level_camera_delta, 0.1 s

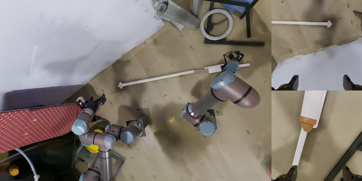R 350 1580 106, 25 94 22, -42 -10 90, 88. L -591 1026 -151, -10 87 48, -98 0 -22, 88. Camera 1745, -30 95 -10, 95 30 0

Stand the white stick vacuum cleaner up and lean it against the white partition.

R491562454501522500500
